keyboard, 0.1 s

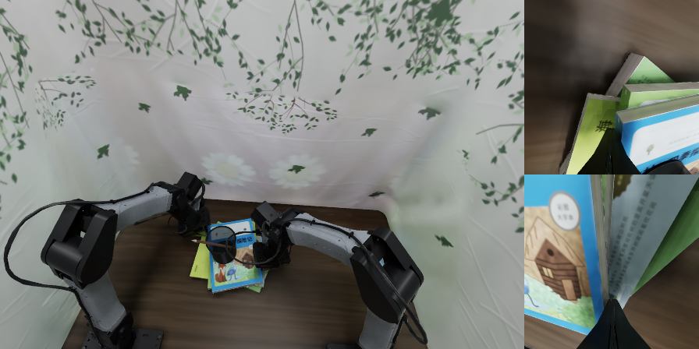R 23 768 327, -28 96 -7, 94 29 17, 0. L -168 772 443, 35 94 5, 92 -35 19, 0. Camera 826, 2 73 68, 100 -3 0

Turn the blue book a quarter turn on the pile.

-
